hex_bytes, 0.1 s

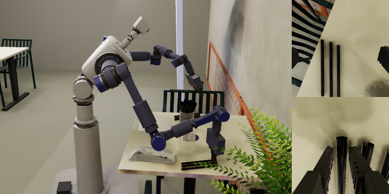R 368 893 1476, -1 100 0, 18 0 -98, 16. L 373 719 2057, 41 91 11, 28 -1 -96, 82. Base. Camera 912, 0 34 94, 100 0 0

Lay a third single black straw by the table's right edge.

7FF7F47847FA8007F3C7D800800800800800800000800800800
